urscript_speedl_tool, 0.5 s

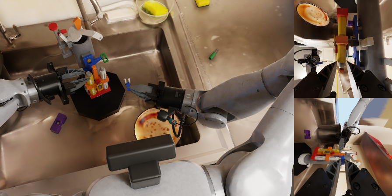R -44 801 420, -97 -3 26, 2 -100 -2, 7. L -188 812 475, 85 29 44, -46 -2 89, 24. Camera 1115, 0 90 44, 100 0 0

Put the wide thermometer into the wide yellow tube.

speedl(in_tool([0.000, 0.000, 0.000, 0.00, 0.00, 0.00]), a=5) # right
rq_move(255) # right
speedl(in_tool([0.000, 0.000, -0.046, 0.00, 0.00, 0.00]), a=5) # left
rq_move(181) # left
